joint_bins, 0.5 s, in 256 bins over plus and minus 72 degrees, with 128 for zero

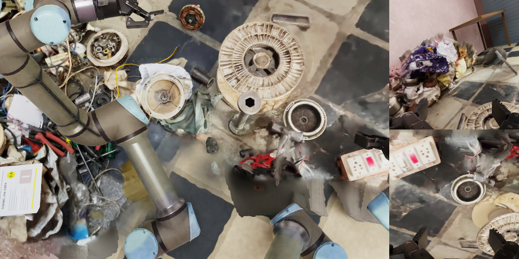R joints 45 -127 111 -95 -71 -40, 372 -361 412, 47 1 -88, 0 100 1, 87. L joints -59 -159 50 160 14 -29, 681 253 575, 35 -92 -19, -90 -27 -35, 88. Camera 155 101 1280, 23 5 -97, 7 -100 -4

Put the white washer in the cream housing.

128 128 128 128 128 128 255 128 136 104 189 156 101 255
